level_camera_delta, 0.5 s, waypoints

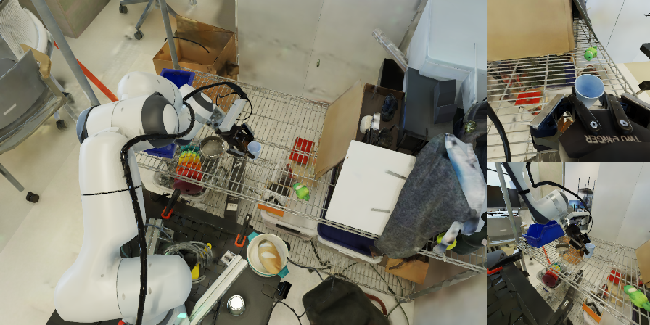R 45 1064 674, 77 54 -34, -41 0 -91, 46. Camera 1096, 0 86 51, 100 0 0

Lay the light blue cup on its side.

R504484498502497507461
